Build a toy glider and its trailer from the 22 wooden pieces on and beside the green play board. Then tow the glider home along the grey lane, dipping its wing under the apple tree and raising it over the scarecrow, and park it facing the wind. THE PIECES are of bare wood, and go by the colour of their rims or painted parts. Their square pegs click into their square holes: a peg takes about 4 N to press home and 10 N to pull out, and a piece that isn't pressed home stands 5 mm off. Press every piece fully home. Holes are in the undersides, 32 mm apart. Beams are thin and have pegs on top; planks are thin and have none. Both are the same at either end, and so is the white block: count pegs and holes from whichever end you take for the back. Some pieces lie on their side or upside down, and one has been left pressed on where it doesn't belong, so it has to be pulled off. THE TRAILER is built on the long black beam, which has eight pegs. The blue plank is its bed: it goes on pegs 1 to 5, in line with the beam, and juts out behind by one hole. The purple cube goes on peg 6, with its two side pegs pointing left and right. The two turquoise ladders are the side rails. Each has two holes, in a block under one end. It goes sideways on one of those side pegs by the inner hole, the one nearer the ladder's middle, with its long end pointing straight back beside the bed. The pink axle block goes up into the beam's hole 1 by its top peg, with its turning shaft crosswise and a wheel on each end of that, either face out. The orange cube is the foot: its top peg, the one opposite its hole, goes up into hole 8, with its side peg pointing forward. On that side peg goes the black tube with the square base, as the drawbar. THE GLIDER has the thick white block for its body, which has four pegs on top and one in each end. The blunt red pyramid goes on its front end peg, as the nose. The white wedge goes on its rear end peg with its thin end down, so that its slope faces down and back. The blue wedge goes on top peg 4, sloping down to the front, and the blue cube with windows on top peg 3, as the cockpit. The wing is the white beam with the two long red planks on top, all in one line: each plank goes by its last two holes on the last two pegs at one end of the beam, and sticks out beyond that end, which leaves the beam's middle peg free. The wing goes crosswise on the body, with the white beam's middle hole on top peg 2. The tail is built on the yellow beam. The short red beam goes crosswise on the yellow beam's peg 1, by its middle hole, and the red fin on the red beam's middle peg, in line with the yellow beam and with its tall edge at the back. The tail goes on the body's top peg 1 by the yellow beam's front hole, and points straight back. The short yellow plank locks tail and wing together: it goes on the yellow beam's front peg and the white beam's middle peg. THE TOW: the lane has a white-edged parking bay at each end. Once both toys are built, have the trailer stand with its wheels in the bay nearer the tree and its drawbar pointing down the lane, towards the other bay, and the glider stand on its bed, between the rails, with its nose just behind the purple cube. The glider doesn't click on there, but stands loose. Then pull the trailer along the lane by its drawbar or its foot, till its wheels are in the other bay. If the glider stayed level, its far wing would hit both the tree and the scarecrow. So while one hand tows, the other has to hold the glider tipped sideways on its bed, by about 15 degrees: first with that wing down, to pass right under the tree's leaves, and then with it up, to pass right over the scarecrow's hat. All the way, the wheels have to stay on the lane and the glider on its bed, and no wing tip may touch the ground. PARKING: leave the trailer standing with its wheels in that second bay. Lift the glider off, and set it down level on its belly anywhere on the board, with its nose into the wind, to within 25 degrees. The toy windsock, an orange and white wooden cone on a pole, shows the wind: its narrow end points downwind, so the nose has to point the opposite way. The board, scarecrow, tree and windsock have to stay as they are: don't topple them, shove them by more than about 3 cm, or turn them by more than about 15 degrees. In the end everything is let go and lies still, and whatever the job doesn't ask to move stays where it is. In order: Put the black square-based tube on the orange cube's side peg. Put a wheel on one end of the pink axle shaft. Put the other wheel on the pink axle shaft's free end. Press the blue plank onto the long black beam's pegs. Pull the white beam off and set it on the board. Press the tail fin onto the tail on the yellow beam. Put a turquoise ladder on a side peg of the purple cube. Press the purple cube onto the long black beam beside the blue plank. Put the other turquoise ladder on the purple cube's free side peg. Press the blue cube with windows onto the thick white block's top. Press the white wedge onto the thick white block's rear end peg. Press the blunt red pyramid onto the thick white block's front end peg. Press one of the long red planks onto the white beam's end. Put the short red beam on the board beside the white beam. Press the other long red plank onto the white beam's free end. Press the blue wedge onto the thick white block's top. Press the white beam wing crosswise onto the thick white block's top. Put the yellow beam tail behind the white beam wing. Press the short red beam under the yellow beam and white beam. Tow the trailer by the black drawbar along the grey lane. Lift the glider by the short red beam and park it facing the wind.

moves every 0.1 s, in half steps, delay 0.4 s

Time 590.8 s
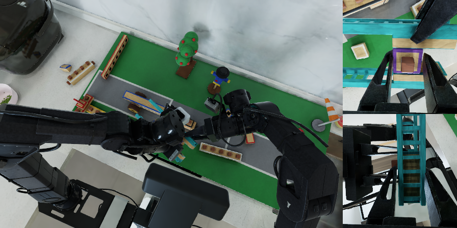C573 R511639272408535483536593494031 L505640269547587512565475428031

R500500506 L491514486496504506490
R503500507 L488516485496504508490
R503500507 L487516483496506508490
R502500506 L491514486496504506490
R518494508 L495510491
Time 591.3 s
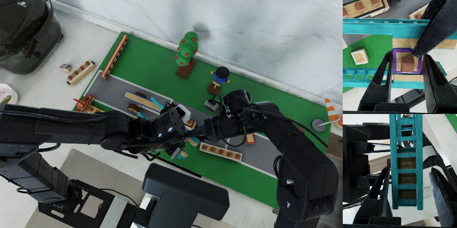C573 R511639271408535482537593493048 L507639271551585515566474429031

R535488508 L498504494
R559484508501502497500 L499502496
R572482505502504495500
R560486505500506494500
R558490495505508490500 L490498512500496504490
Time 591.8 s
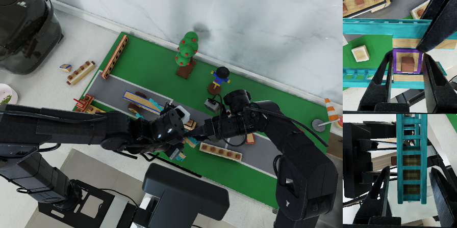C573 R513638271408535482536593495048 L506640270548586514566475429031

R566492484510508486500 L479496525499490509490
R574486476509508484500 L477492534500486511490
R572486471513510482500 L471486543500484513490
R570492465512510481500 L463482548501482515490
R569492461512510481500 L459480550502480516490
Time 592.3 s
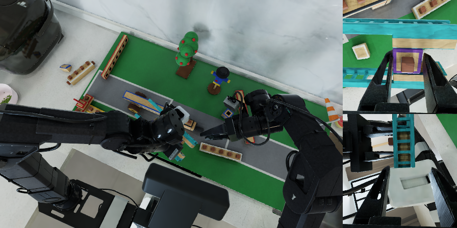C573 R530635270410542487543590498048 L503641271543589513569477431031

R566496460514512480500 L472490551500480517490
R565498456515512477500 L488500554500480517490
R557498459512510481500 L497508548499482515490
R555498458514512480500 L511522547499484515490
R560502454514512475500 L525532550500482517490
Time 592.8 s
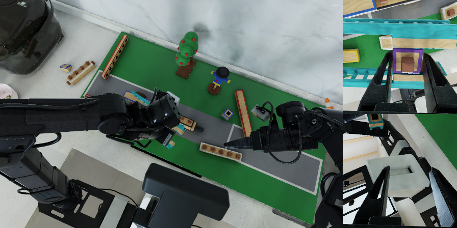C573 R545635263417555498555583503048 L494637281530594518580486441031

R552498457511510479500 L528532545501484515490
R551498460512512481500 L530538536500488513490
R559502457515512477500 L532538533500488511490
R553502459512512481500 L531532531501490508490
R548500463511512483500 L519528523502494506490
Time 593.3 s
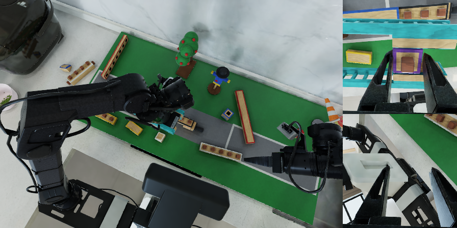C573 R559635253429569512570571507048 L498643291513597520589497454031

R546500468509510484500 L509526514
R540500470507508485500 L504520509501496502490
R532500477506506487500 L502514510
R523500483504506492500 L500512506
R518498485504506492500 L500506506
